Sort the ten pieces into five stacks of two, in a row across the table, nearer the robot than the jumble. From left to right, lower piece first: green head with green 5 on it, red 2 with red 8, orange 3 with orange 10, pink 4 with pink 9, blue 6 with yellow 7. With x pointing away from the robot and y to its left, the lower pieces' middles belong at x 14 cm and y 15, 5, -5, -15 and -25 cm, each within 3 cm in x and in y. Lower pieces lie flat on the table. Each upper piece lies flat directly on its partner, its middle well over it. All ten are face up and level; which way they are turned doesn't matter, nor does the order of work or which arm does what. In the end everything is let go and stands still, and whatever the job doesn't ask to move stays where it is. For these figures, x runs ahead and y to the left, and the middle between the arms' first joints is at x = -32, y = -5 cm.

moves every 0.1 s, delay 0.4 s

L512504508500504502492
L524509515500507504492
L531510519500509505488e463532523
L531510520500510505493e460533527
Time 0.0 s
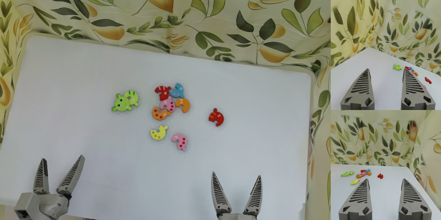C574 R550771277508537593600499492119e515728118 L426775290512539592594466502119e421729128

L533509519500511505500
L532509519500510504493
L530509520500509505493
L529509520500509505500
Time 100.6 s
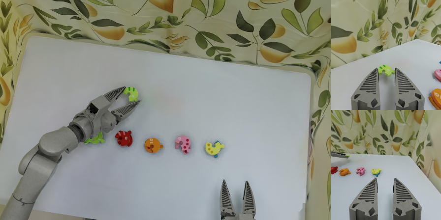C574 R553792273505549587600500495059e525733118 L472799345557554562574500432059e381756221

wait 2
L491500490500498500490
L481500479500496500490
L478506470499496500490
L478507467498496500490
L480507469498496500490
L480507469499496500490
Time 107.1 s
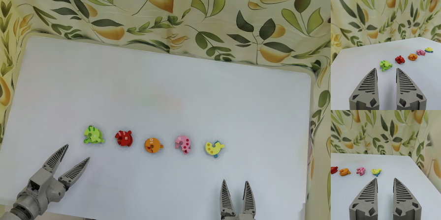C574 R553792273505549587600500495059e525733118 L432794296542554573586501450071e375736152

hold
hold
hold
hold
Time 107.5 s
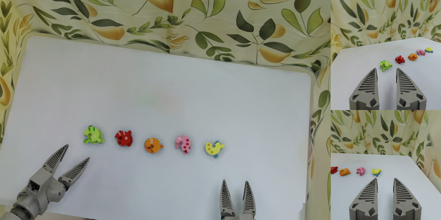C574 R553792273505549587600500495059e525733118 L432794296542554573586501450071e375736152

done
